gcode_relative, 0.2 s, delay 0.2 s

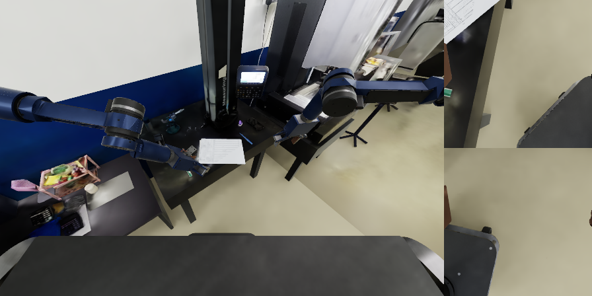R 481 -278 286, 25 5 -97, 21 -98 0, 75. L 380 82 275, 42 -41 -81, -70 -72 0, 75. Base. Camera 22 -2 776, 66 0 -75, 0 -100 0

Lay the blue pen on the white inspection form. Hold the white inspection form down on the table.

M100 (base) 8.6 -5.0 0.9
